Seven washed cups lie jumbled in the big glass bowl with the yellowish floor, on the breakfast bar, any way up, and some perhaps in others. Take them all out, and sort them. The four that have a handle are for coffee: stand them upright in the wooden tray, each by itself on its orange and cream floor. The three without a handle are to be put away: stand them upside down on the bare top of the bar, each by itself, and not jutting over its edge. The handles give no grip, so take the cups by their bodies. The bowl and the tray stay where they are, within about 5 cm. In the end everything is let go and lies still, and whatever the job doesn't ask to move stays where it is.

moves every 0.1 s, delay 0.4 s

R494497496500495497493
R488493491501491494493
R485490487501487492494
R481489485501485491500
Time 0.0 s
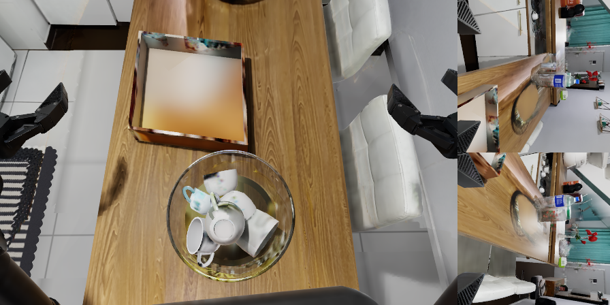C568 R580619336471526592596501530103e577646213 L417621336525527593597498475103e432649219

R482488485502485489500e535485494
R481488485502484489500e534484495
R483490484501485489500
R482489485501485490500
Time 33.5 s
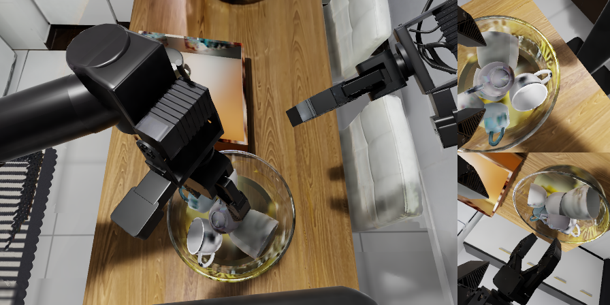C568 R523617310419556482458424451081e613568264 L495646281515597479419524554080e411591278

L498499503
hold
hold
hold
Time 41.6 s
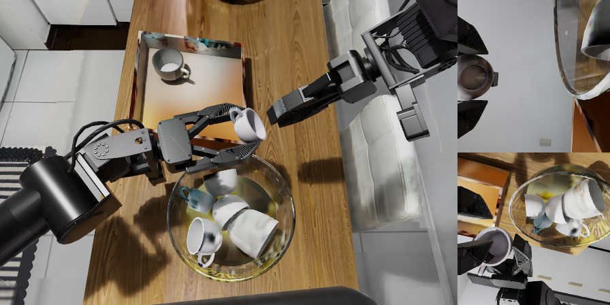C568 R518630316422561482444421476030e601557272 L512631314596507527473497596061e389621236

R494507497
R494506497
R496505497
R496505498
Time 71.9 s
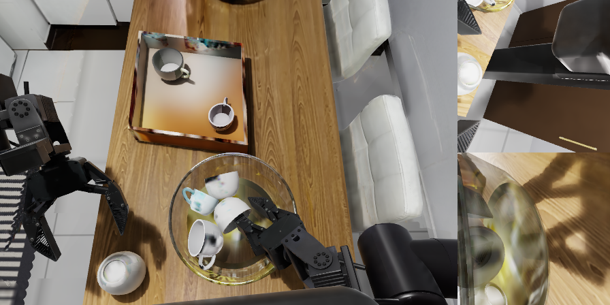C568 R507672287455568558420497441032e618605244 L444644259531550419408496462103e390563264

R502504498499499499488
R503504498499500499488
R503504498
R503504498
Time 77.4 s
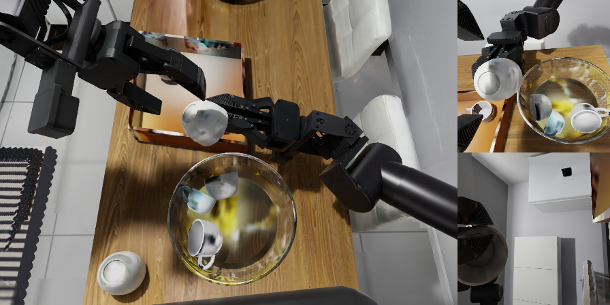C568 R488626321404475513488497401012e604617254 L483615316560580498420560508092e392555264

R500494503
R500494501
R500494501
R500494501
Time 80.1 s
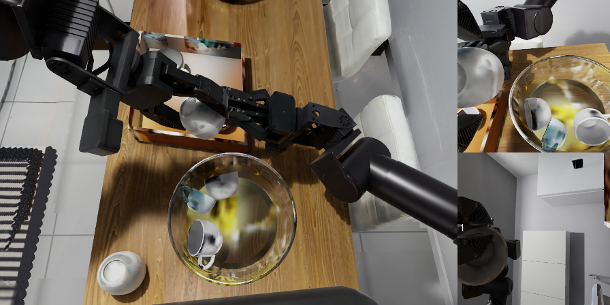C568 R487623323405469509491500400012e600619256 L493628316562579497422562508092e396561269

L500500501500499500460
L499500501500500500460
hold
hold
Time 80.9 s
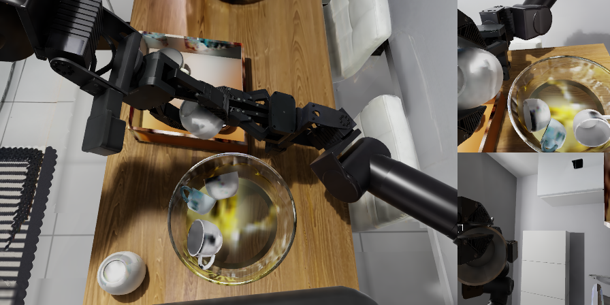C568 R487623323405469509491500400012e600619256 L493628315562579496422562508074e396562270

R500500500500500500514
R500501500500500500506
hold
hold
hold
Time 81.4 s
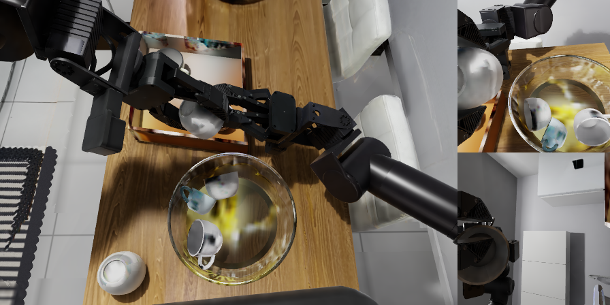C568 R487623323405469509491500400025e600619256 L493629316562579496422562508074e396562270

hold
R514506499
R529510498
R524511501
R523508496
R528505489
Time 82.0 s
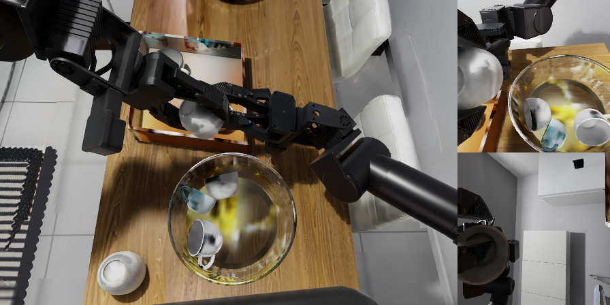C568 R489622323405468508492500400027e601618255 L493629316562579496422562508074e396562270

R531507489
R526503482 L492508498500499504490
R525499475 L484516496500499508490
R524498473 L481519495500499509490
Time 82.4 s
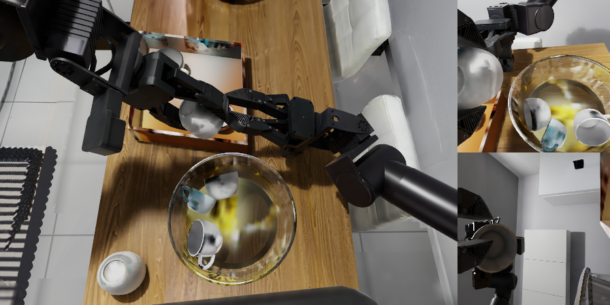C568 R500626321405469508491500400027e606617251 L493629316562579496422562508074e396562270

R520499477 L479522495500499510490
R517499480 L475525494500498511490
R516499481 L474526493500498512490
R510500487 L483517495500499508490
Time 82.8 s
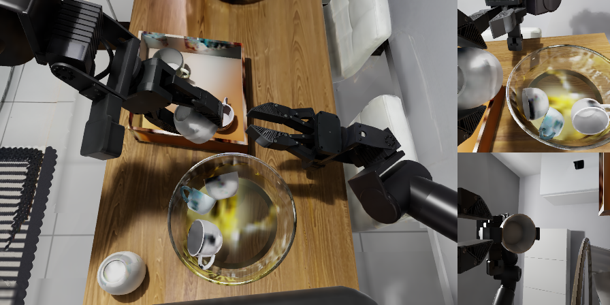C568 R510625312405469509491500400027e613613244 L488634314554584497416554507074e395562269

R504501494 L484517495500499508490e496506497
R500501497 L477523495500499511490e495508497
R500501498 L475527492499499511490
L484518494499499507490
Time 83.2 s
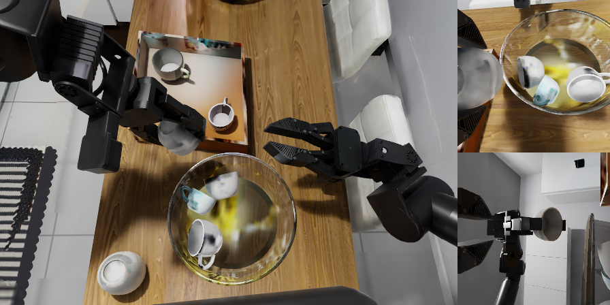C568 R516625305405469509491500400027e618610239 L479643312542591498409542506074e393563267

L483519493499499508490
L477524493500498511490
L474528491500498512490
L483519493499499508490
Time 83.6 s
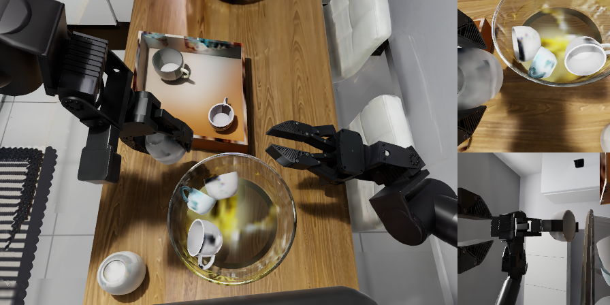C568 R516624305405469509491500400027e619609238 L470651311528596499404528505074e392564267

L485520494499499507490
L481526495500499509490
L479529491499500510490
L487520493499500507490
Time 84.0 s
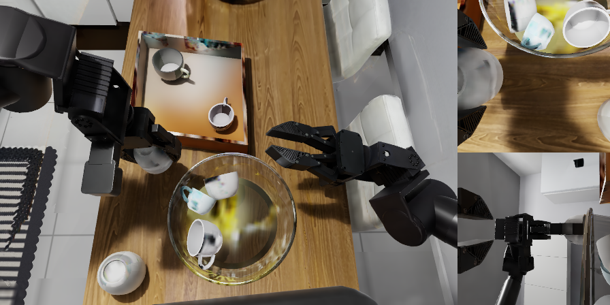C568 R516625305405469509491500400027e619609238 L462660309514599500401514503074e392566266

L494518495499500504490e501512502
L496520497e501514502
L497520497
L497516498499499501490
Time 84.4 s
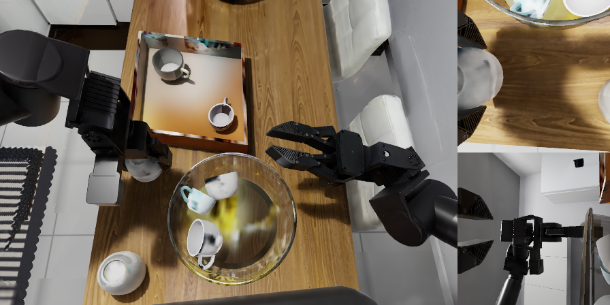C568 R516625305405469509491500400027e619609238 L455669307503600500400503501074e392568267

L498513498
L499511498
L499510499
L499509500
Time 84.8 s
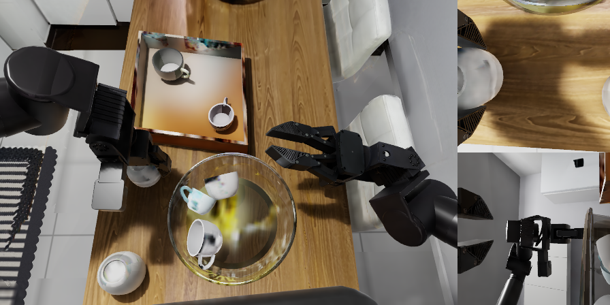C568 R516625305405469509491500400027e619609238 L453675307501600500400501501074e393572268

L500509499
L500509499
L500508499
L499505500500500501518
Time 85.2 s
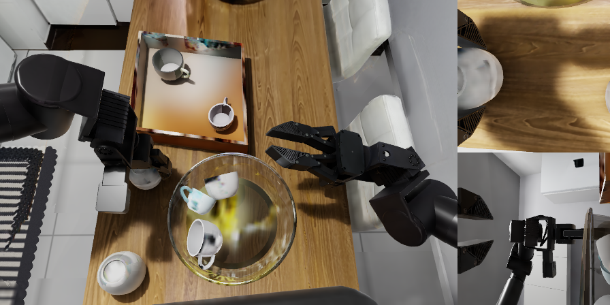C568 R516625305405469509491500400027e619609238 L453679307500600500400500501074e393573269

L499502500500500501518
L499501499500500500516
L499501499500500500508
hold
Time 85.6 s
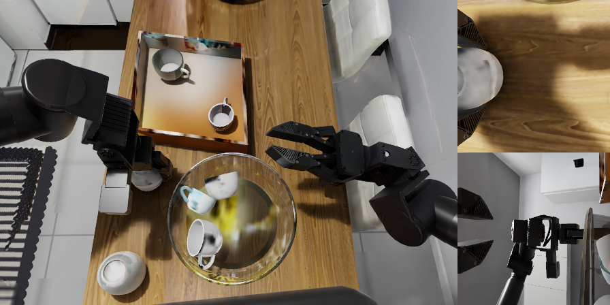C568 R516625305405469509491500400027e619609238 L453681307500600500400500501074e394574269

hold
hold
hold
hold
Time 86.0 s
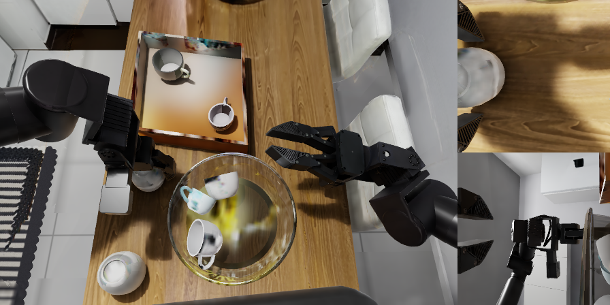C568 R516625305405469509491500400027e619609238 L453681307500600500400500501091e394574269

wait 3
L500485500
L500469500
L501453504
L501446505
L503443503501494496460
L504443500500488493460e481491477
L505450497500485492460e480497475
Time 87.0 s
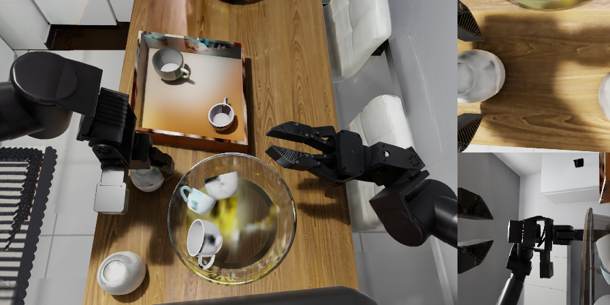C568 R516625305405469509491500400027e619609238 L453671305499600498400499501091e392571267

L508458495499484491460
L509469490498484492466
L511477489498484492477
L514484485498484491489
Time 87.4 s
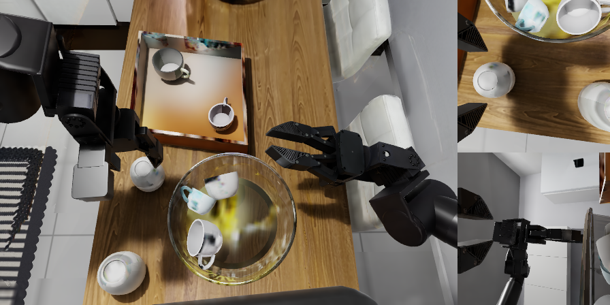C568 R516625305405469509491500400027e619609238 L455650304508600497401507486054e386565260

L515488484498484491500
L516492481498485491500
L516494481498485491500
L517496480498484491500
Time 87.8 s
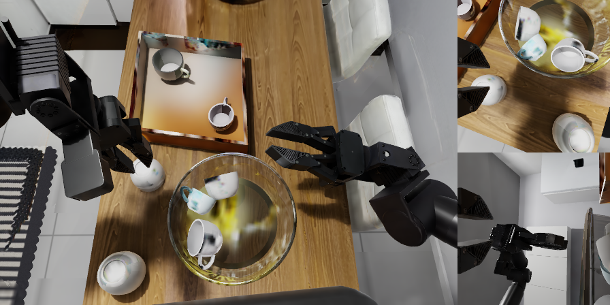C568 R516625305405469509491500400027e619609238 L460640299521598496409518462022e380566251

L517498480498484491500
L518500479498485492500
L517501479497485492500
L517507478497485491500e494513482
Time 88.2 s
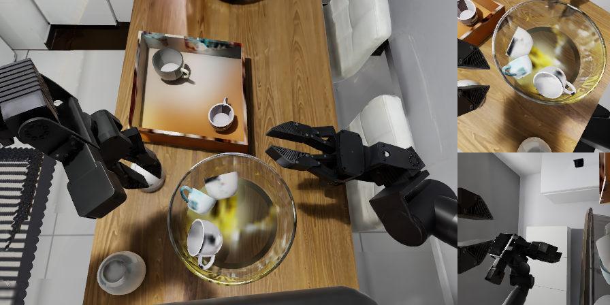C568 R516625305405469509491500400027e619609238 L466638292534594499424527440021e375568242

L517511479497484491500
L514519479496487492500
L510522484497491495500
L507521488497493496500
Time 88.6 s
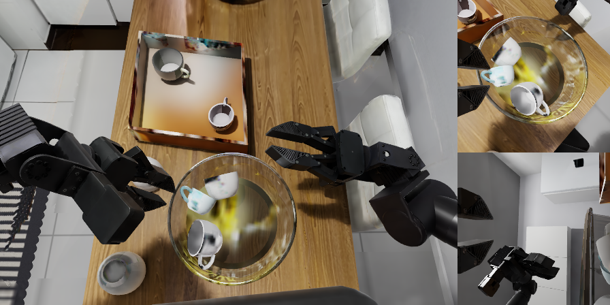C568 R516625305405469509491500400027e619609238 L473639284545589506444534424021e372571235

L506515490498496497500
L503513493498496498500
L502512495499497499500
L502510495499498499500
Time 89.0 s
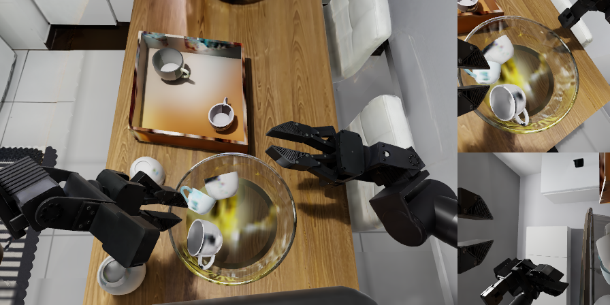C568 R516625305405469509491500400027e619609238 L478646278552585511461535415021e371575231

L503508495499498499500
L502508496
L502507496499499499500
L502507497499498498500
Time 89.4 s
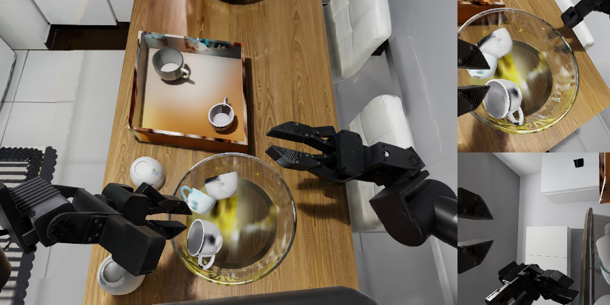C568 R516625305405469509491500400027e619609238 L479651277553584513465535413021e371577231

L502506497
L501504498
hold
hold
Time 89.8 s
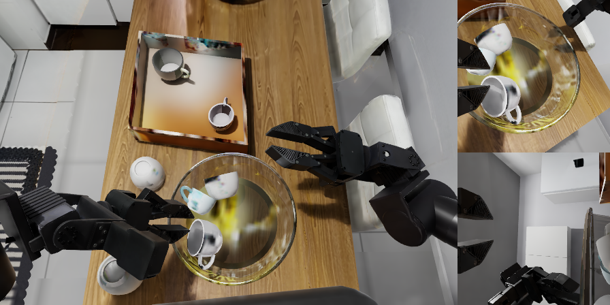C568 R516625305405469509491500400027e619609238 L480653276554583514468535412021e371578231

hold
L505508501500499503500
L511516503501497506500
L516517500501500504500
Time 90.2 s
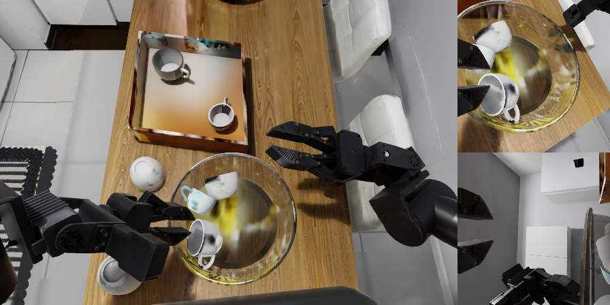C568 R516625305405469509491500400027e619609238 L480654275555583513469535412021e372578234

L515515499
L509515500500500501500
L507512500
L507509499
L505507501
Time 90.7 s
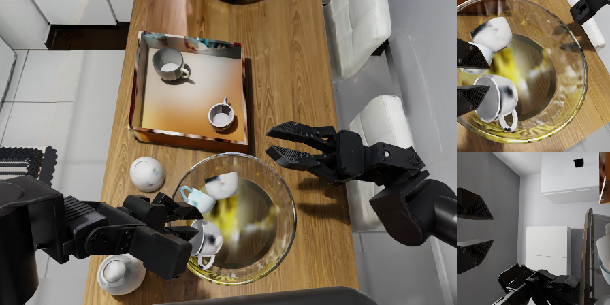C568 R516625305405469509491500400027e619609238 L484661277550585517470535411021e376578245

L504507501
L504506501
L503505501
L503505500
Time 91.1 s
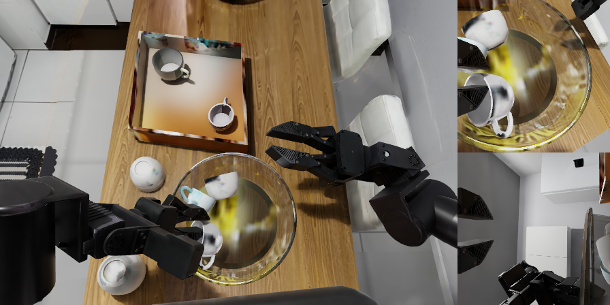C568 R516625305405469509491500400027e619609238 L487665277549585517470535411021e379580250

L503505501
L502503500
hold
L500500500500500500478
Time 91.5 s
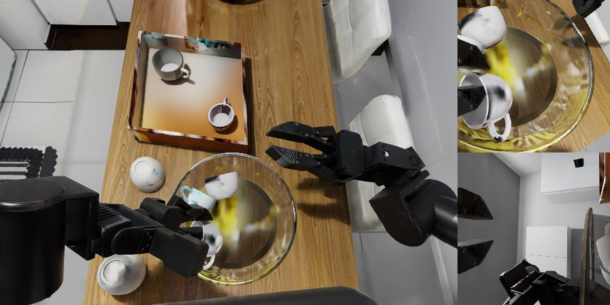C568 R516625305405469509491500400027e619609238 L488667278549585517470535411021e380581252

L500500500500500500478
L500500500500500500486
L498502501500500501488
L498502501500500501488
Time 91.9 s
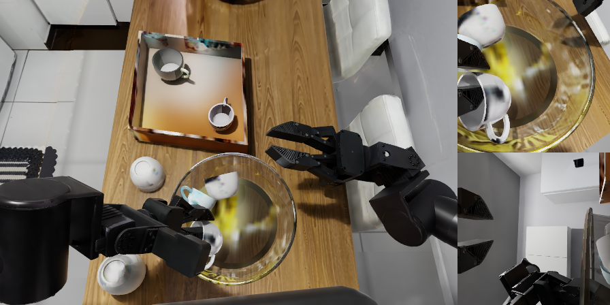C568 R516625305405469509491500400027e619609238 L488668278549585517470535411014e381581253

L498502500499500501488
L498502500
L498501500
L498501500
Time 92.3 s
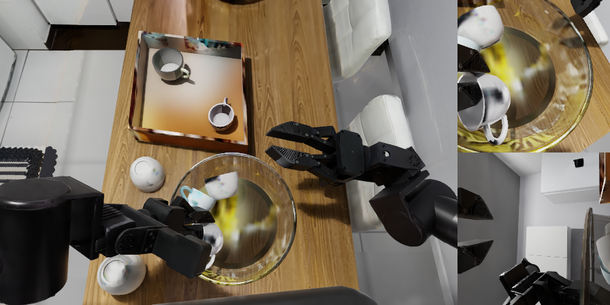C568 R516625305405469509491500400027e619609238 L489667278550585517469535412012e381581254

L498501500
L498501500
hold
hold
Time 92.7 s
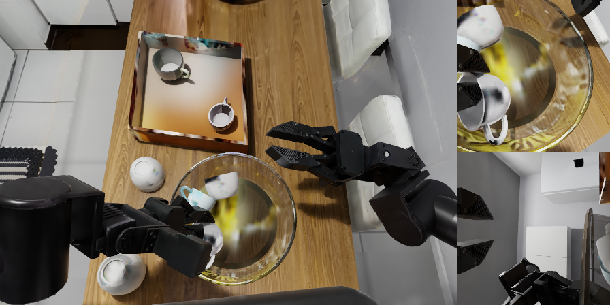C568 R516625305405469509491500400027e619609238 L489667278549585516469535411012e381581254

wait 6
L501494500
L503486501
L507474502
L508466505
L506459511503501498490
L504454516503500498490
L501456520503500499490
L500460522503501499490
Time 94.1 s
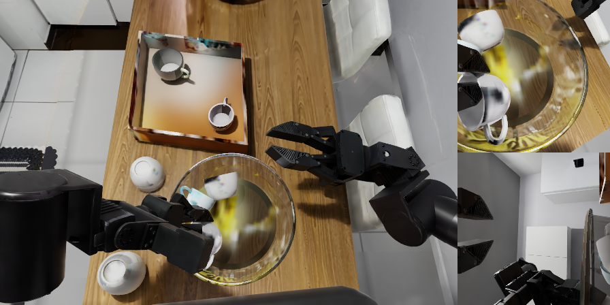C568 R516625305405469509491500400027e619609238 L489661277548587515470532410012e381578254

L501476515503500499490
L502489508503500499490
L503496501
L503496500
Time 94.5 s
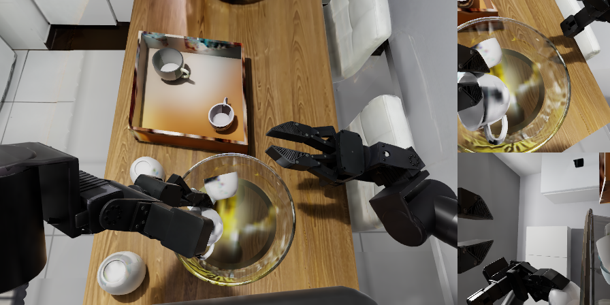C568 R516625305405469509491500400027e619609238 L489646283548587514469532410012e381572254

L503497500
L503497500
L502497500
L501498500
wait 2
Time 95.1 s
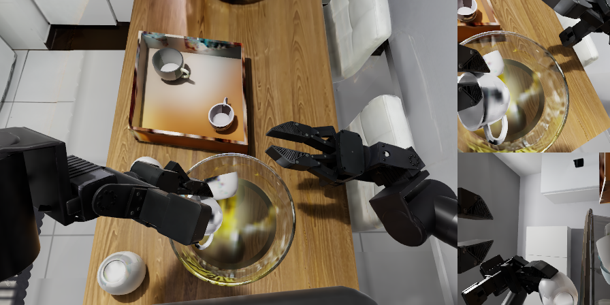C568 R516625305405469509491500400027e619609238 L489643285548586516470534411012e380571253

hold
L501499507503504501490
L501498515505509503490
L500498521506512505490
L501498525508514505490
R497503500497502495472 L501498526508515505490
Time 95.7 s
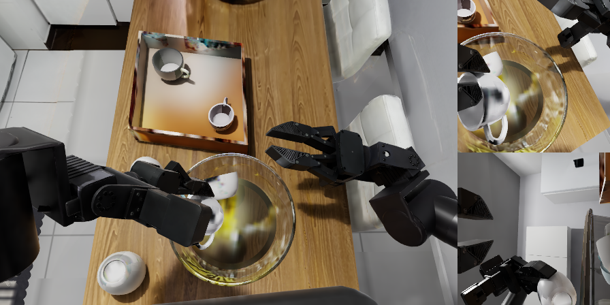C568 R516625305405469509491500400027e619609238 L490642286549585517467536413012e381570254

R494505499494503491472 L499499526508514506490
R492504496492504488482 L500498528509514506490
R490505496491505486500 L501498527508514506490
R489505495490504485500 L500499528508514506490
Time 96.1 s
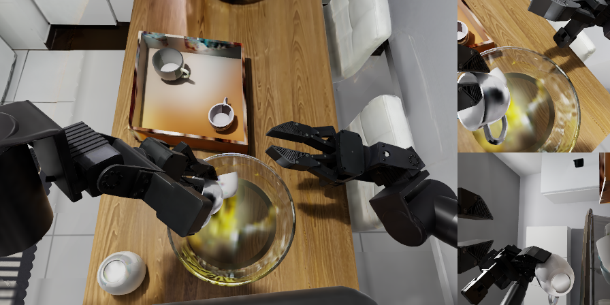C568 R515626305405472511489498401018e620607237 L491641295547587517447543426012e382569256

R489504496490504485500 L500499528509515505490e509502512
R489503496491504485500 L500499528509515505490e510503513
R489502496491504485500 L501500527508514505490
R488502497491505486500 L502500527508514506490
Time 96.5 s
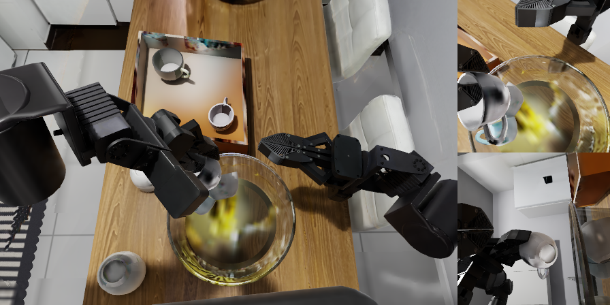C568 R512630304402494521480486403000e625598234 L492640306544588518430546446012e386567260

R488501497492505486500 L502500528508514506490
R488502496492504485500 L502500528508514506490
R488501497492504485500 L502500529509514505490
R487500498492504486500 L502500528509515505490
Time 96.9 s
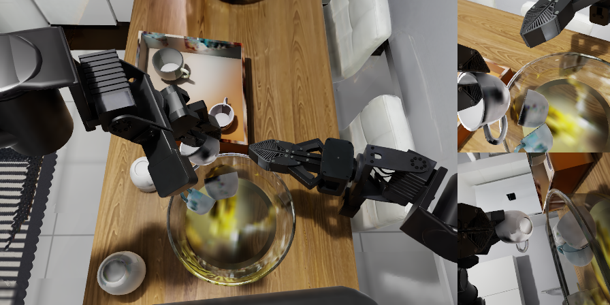C568 R508634303406520527468475409000e628590232 L492639317542588520417546470012e390566265

R487500498492503486500 L502500528508515505490
R486500498492503486500 L502501529508514505490e520503516
R486500499492504486500 L502502529509514506490e521504516
R487501501492504486500 L505505527508515505490
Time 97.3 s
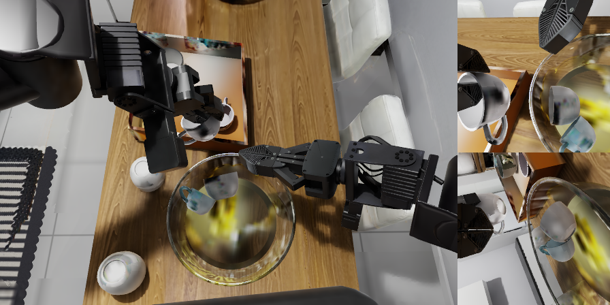C568 R504638302416545529454469417000e626588238 L493639327540589522409542496012e397565271

R487502501491504486500 L505506526508515504490
R487503500491504485500e465504541 L504507527509514505490
R487504500491504485500e462502539 L504508526508514505490
R486504500491504486500 L505509526508515505490
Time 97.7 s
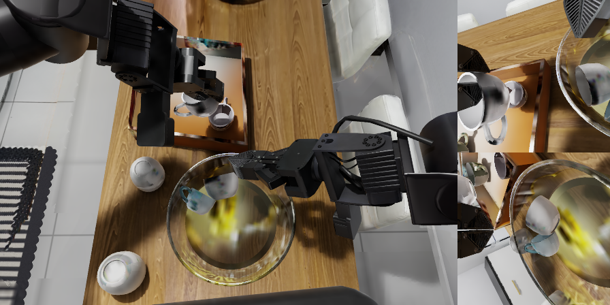C568 R500641300430566526442468425000e618590253 L494640339539589525408533522012e406564277

R488506500491505485500 L504510527508515505490
R488506499491505485500 L505511525508514505490
R488507499490505485500 L504512525508514505490
R488507500491504486500 L504514524508515505490
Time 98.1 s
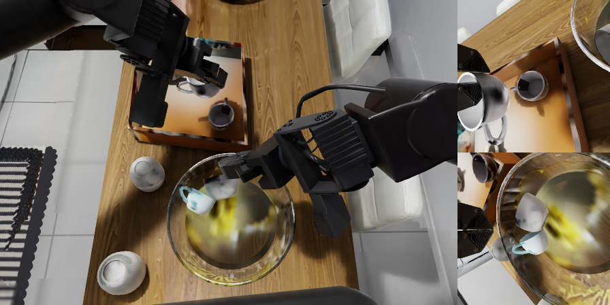C568 R495644299448583518430470435000e605590268 L495643350538588529414522546012e415564282

R489506500492504486500 L504514525508515506490
R492505500493504489500 L504522521507513505490
R493504501495503492500 L503528516506510503490e513518505
R496502501497502494500 L501528509503506503490e508519504
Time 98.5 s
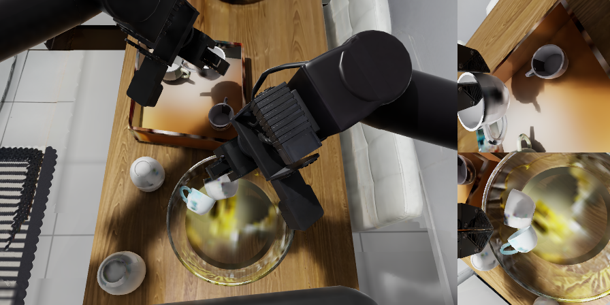C568 R491647297468594507420477445000e590587279 L496648361539587531426509566012e425564285

R497500501499501497500 L502525503
R499500502 L505520500
L502519499
L500516500
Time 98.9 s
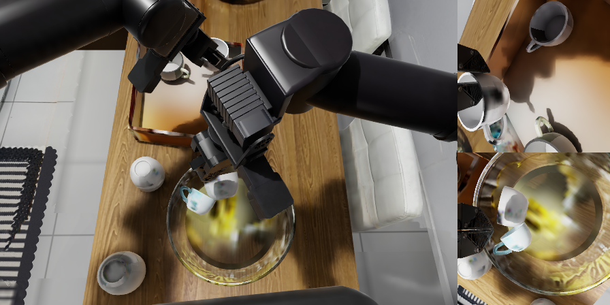C568 R489649297480598500415483450000e580584284 L496657369538586533436498577012e430568287

L501512500
L501510500
L501509500
L501509499
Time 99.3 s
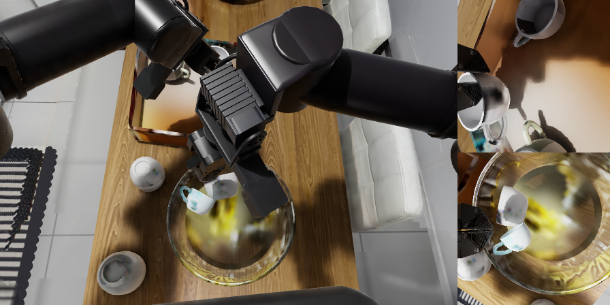C568 R489649297481598500415483451000e578584285 L497663369538586533437498577012e432573287

L501509499
L501509500
L500506500
L501503500500501500516
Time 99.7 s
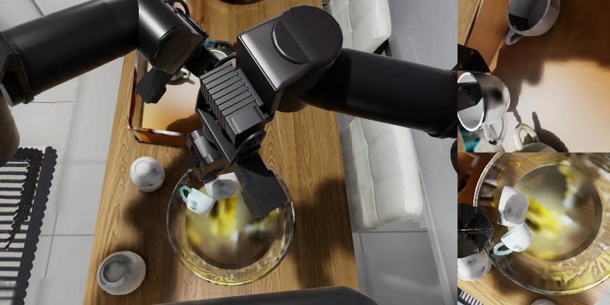C568 R489649297481598500415483451000e578584285 L497666369539586533437499577012e433575287

L501501501500501500516
L501501501500500500514e498505500
L500501500500500500506e497505499
L501502498
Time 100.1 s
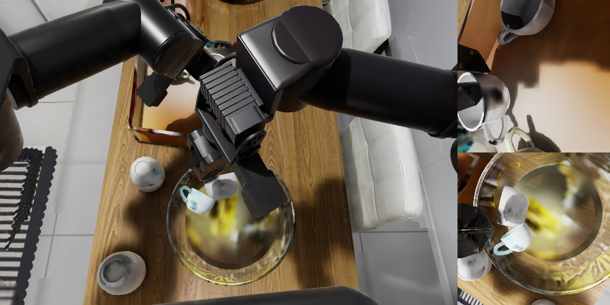C568 R489649297481598500415483451000e578584285 L497668368539586533437499578013e433576287

hold
hold
hold
hold
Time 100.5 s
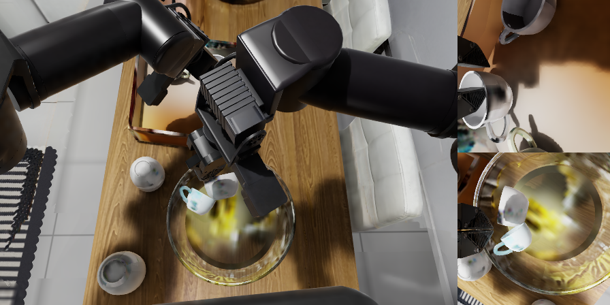C568 R489649297481598500415483451000e578584285 L498668369539586533437499578027e433577287

hold
hold
hold
R498513501 L500485500
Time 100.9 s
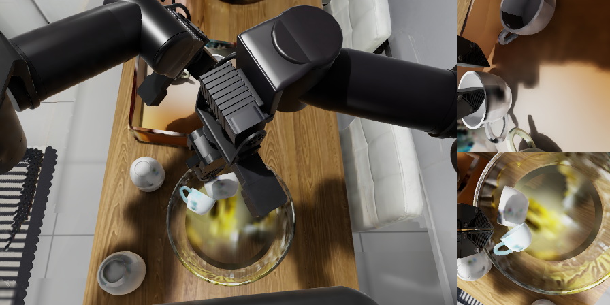C568 R489649297481598500415483451000e578584285 L498669369539586533437499578027e433577287

R496526501 L500470500
R498521498 L501474504
R498518497 L495475500
R496521499 L488472492
R497522497 L488469495
